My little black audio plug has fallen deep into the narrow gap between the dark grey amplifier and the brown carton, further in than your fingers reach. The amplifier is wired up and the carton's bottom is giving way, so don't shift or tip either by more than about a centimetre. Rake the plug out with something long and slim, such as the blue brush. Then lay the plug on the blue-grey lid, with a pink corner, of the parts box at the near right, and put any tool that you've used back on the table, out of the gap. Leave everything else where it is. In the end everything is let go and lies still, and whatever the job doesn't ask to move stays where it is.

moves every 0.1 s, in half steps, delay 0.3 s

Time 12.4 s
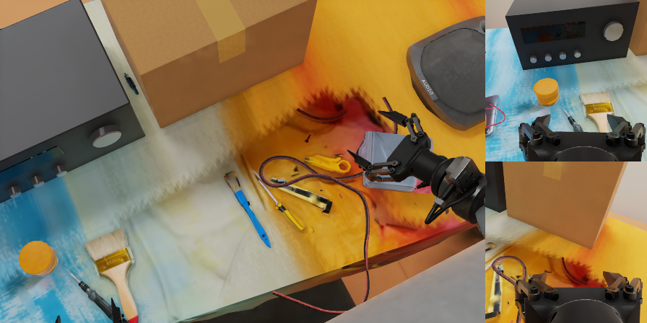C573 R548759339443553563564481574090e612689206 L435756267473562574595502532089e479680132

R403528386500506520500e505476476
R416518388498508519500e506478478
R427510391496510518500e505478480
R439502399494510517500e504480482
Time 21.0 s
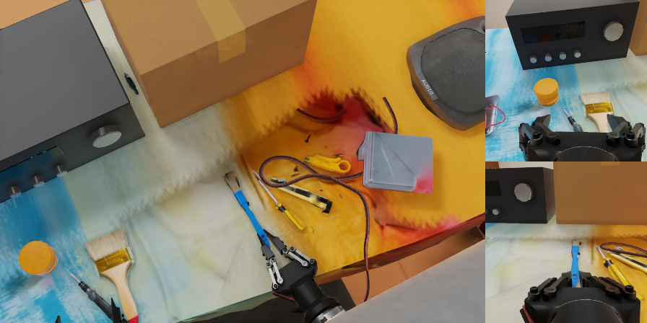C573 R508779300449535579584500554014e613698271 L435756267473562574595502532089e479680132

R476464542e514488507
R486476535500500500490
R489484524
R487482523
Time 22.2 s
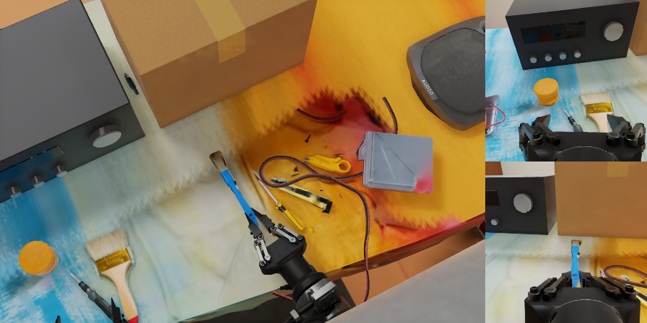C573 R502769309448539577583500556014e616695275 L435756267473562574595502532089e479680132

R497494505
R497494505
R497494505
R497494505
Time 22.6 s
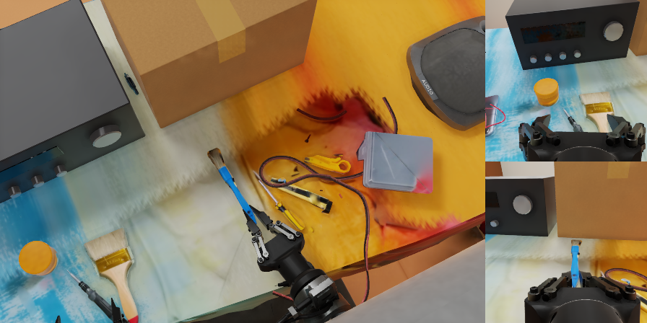C573 R502769310448538577583500556014e615695276 L435756267473562574595502532089e479680132

R500496504
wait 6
R473498511494498495490
R443494522488498492490
R437482526492498498490
R434482522492498498490
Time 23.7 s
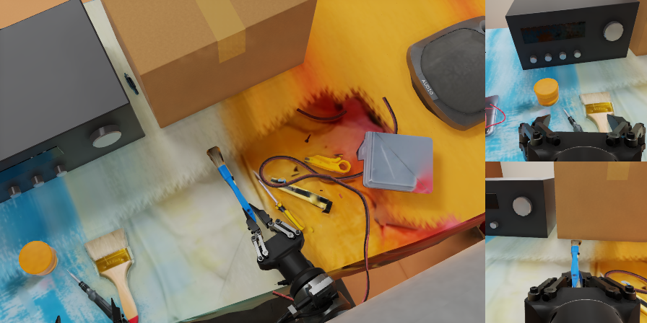C573 R501770311449541576583499556014e614695277 L435756267473562574595502532089e479680132

R433492520488498492490
R441484519493498497490
R447484515494504499490
R455496507491508496490
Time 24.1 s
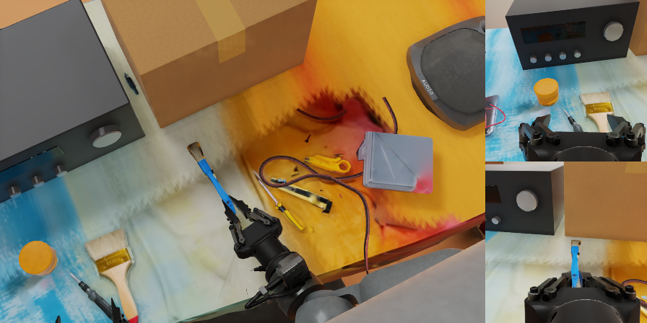C573 R489768316451549572582499557014e609698280 L435756267473562574595502532089e479680132

R450490508492508498490
R467492504496504500490
R475496502496502498490
R479502501495504497490
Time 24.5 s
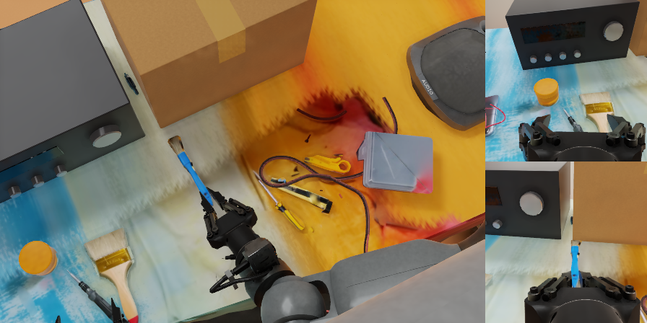C573 R480766318455554571584499554014e601702281 L435756267473562574595502532089e479680132

R474496503496504498490
R479496503496504498490
R482498500
R485500499498502499490
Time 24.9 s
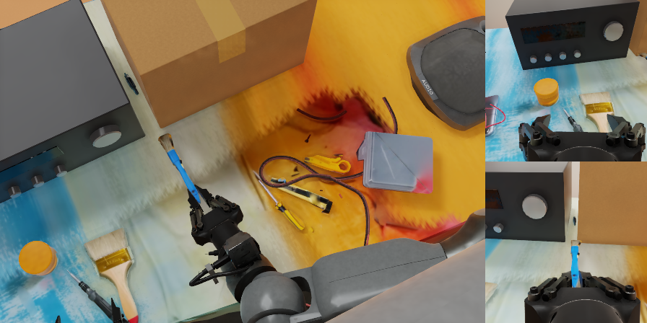C573 R476765319457556571585499552014e596704281 L435756267473562574595502532089e479680132

R487502499496502498490
R487500500
R488498501498502499490
R491500500
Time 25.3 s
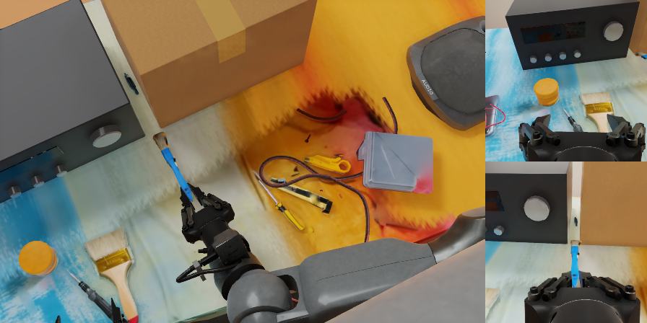C573 R473765319459558570586500551014e593706280 L435756267473562574595502532089e479680132

R493502497
R498502499e501504489
Re501504489
R500504496
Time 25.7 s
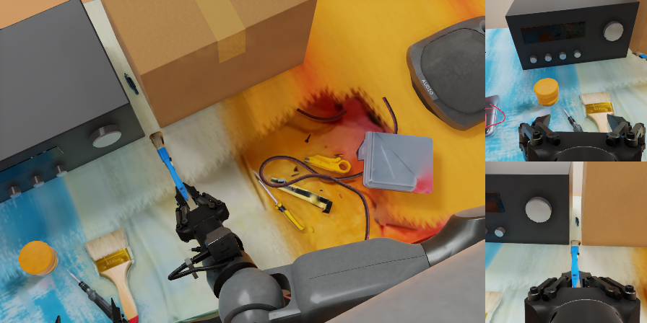C573 R471765320459558570587500550014e591706280 L435756267473562574595502532089e479680132

R498504495
R500504496
hold
hold
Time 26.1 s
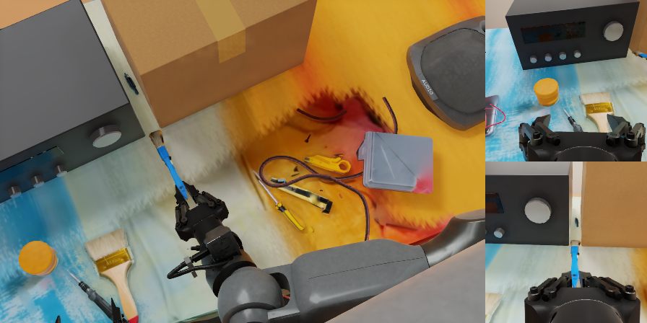C573 R471765320460558570587500550014e591707279 L435756267473562574595502532089e479680132

hold
hold
hold
R485500526
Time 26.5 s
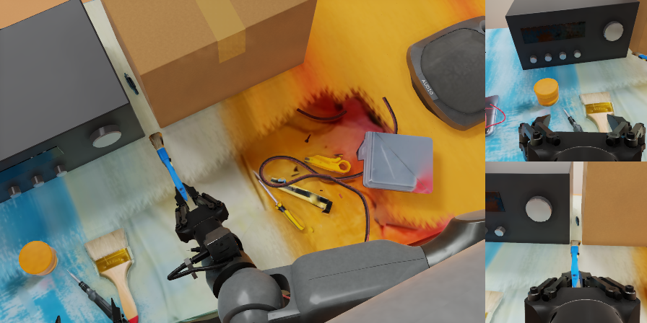C573 R471765320460559570587500550014e590707280 L435756267473562574595502532089e479680132

R473502553
R476496555
R474496556504502502490
R468502558
R476498551
R475496553504502502490
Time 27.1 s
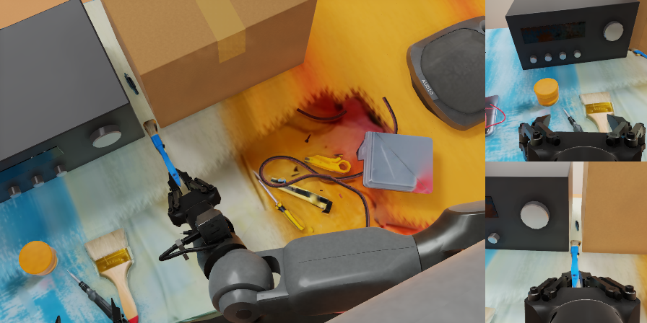C573 R467766328459559570586500550014e587707282 L435756267473562574595502532089e479680132

R470502559
R475498553
R477494553
R472500555501502503490
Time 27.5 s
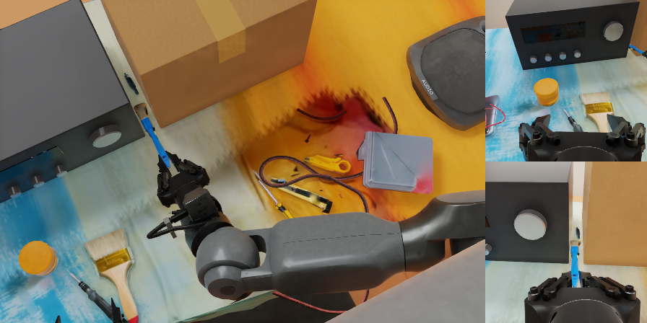C573 R462767338460558571587500550014e582706285 L435756267473562574595502532089e479680132

R472500560
R475502553
R486508531
R495512515
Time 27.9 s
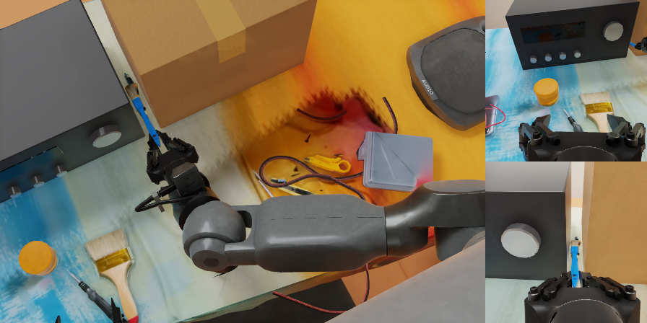C573 R457767349460557572587500549014e577706288 L435756267473562574595502532089e479680132

R496512503
R498510499
R502506492
R504504486
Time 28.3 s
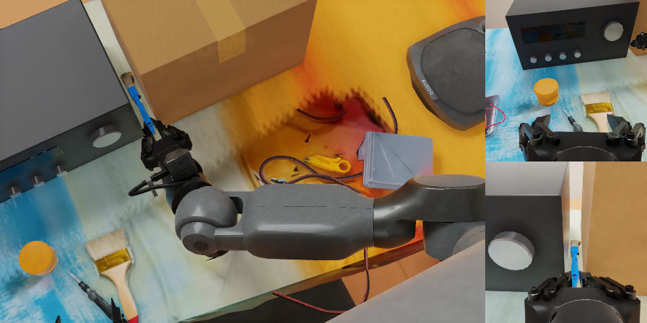C573 R455769353460557572587500548014e574706290 L435756267473562574595502532089e479680132

R510504478
R515504474
R519504465499500497490e518498500
R522504457e521498499
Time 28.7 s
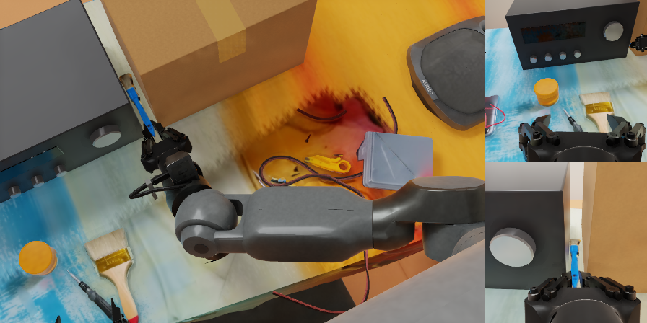C573 R455770351460557572587501548014e574706289 L435756267473562574595502532089e479680132

R523502451496498498490
R526502448
R525502446
R525504446
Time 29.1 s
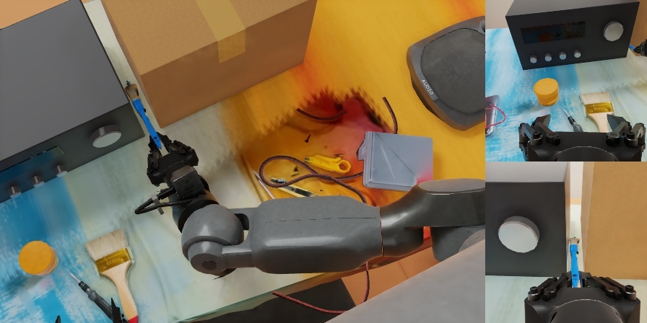C573 R459770344460558572588500548014e578706288 L435756267473562574595502532089e479680132

R525504446496500498490
R526502444
R525500446
R527502447496498498490
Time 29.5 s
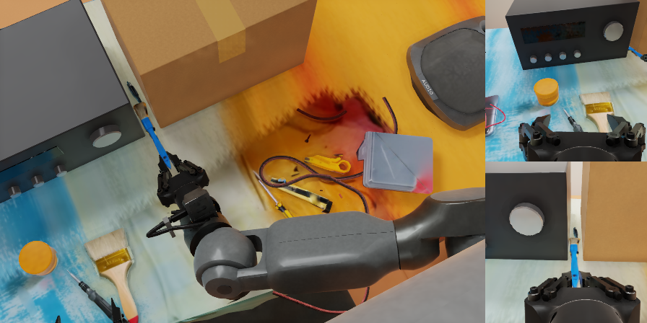C573 R464770335461558571588500548014e582707285 L435756267473562574595502532089e479680132

R527504447
R524502454
R517502464
R512486475
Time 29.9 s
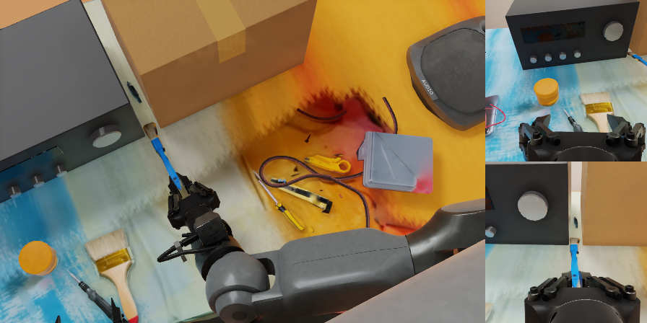C573 R468770325461560570587500549014e586707282 L435756267473562574595502532089e479680132

R511470481
R508466482
R508468484
R504482491e507504486
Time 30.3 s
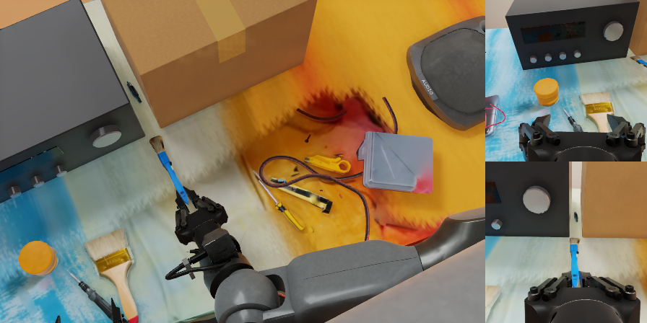C573 R472768318461561569587500549014e589707279 L435756267473562574595502532089e479680132

R502494496e505504485
hold
hold
hold
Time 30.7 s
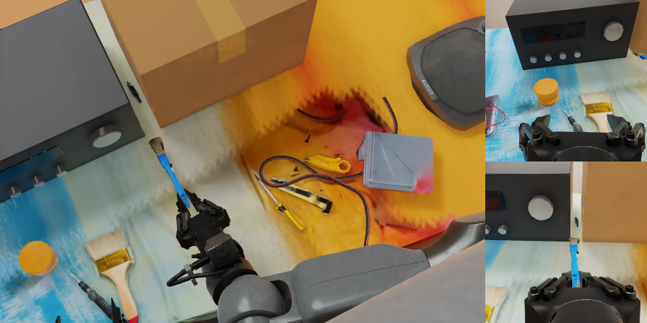C573 R473764316461561569587500549014e591707278 L435756267473562574595502532089e479680132

hold
R491500520499502497490
R481500540497504496490
R470494563496504498490
R465492570496502498490
R475492559
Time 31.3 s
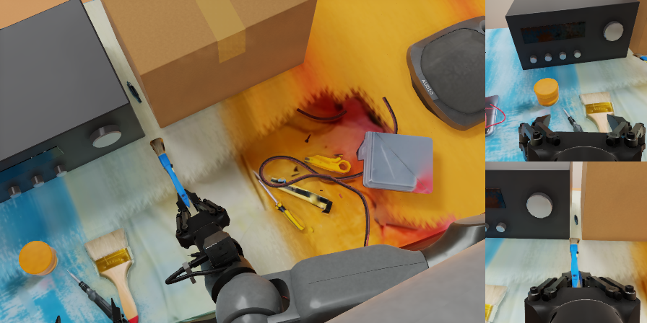C573 R472765318462562569587499549014e590707278 L435756267473562574595502532089e479680132

R473492558496502498490
R469498561493500497490e467498518
R467488571e466498521
R469490567496502498490
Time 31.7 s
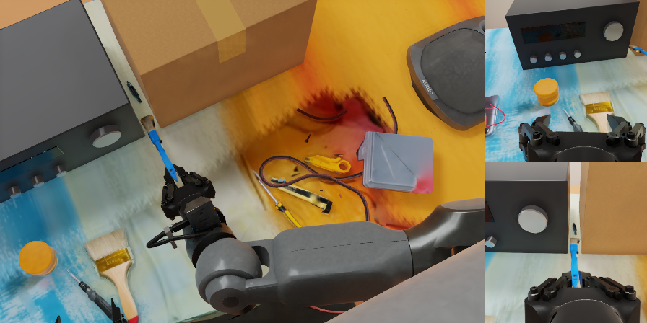C573 R466765329464566566588499548014e583707283 L435756267473562574595502532089e479680132

R469496567495500496490
R470490563496502498490
R475496557
R473506553
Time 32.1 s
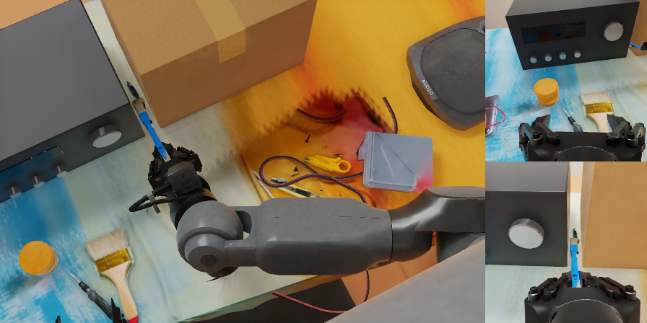C573 R460764342466569564588499548014e577706287 L435756267473562574595502532089e479680132

R483514536
R494518517
R499518502e498494510
R500516500e499494511
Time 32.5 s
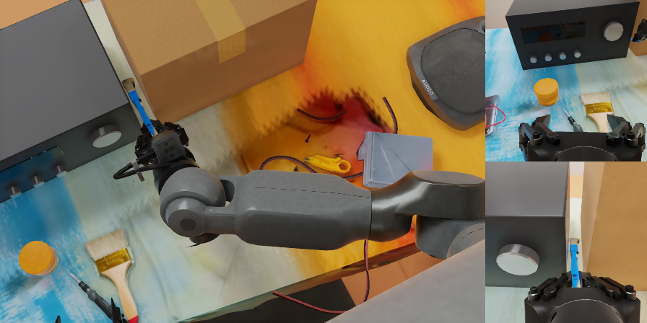C573 R455765352466569564588499547014e572705291 L435756267473562574595502532089e479680132

R504508497499498497490
R508504493496500498490
R510500483495500497490
R513498477494500495490
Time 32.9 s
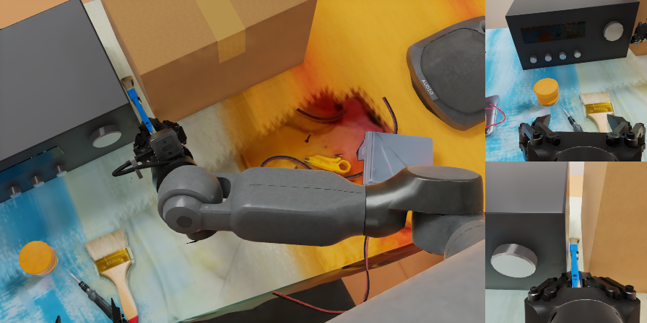C573 R455767352466569564588499547014e571704292 L435756267473562574595502532089e479680132

R516496470492500494490
R518494466491500496490
R520494463491500496490
R523494460491500496490e516494508
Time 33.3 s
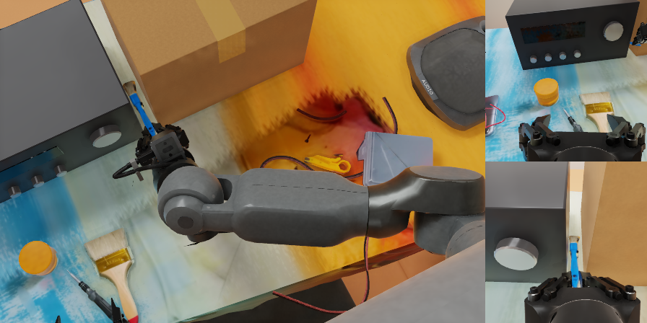C573 R457767349468572561588499548014e571704292 L435756267473562574595502532089e479680132

R523496456491500496490e518494508
R524494458494498495490
R522496457495498497490
R524500454495500497490
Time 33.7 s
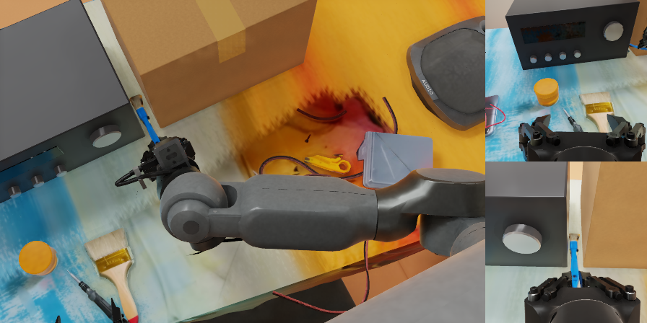C573 R461766340471578556588499547014e574705291 L435756267473562574595502532089e479680132

R526502450
R524502449496500498490
R525504452e520500494
R521504459e518498495
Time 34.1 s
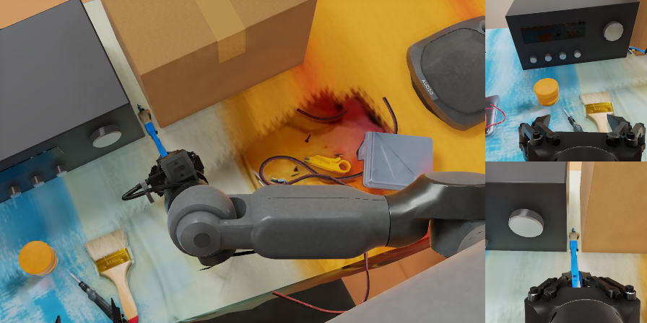C573 R465764332472580553588499547014e577705290 L435756267473562574595502532089e479680132

R517504468
R511494481504498502490
R509484491509500504490
R509488491509500504490
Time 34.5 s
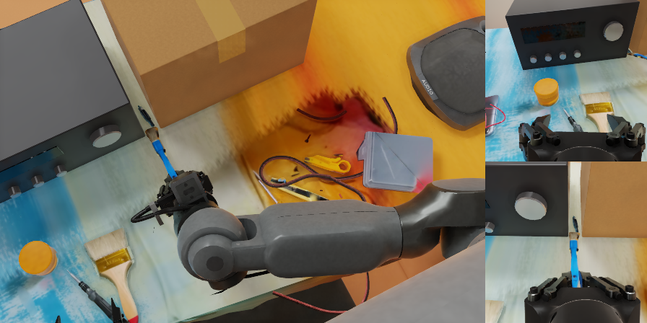C573 R469765324472580552588500547014e581705288 L435756267473562574595502532089e479680132

R509496486505500503490
R509500486505500503490e512510475
R508498488e512510470
R508502484502500501490
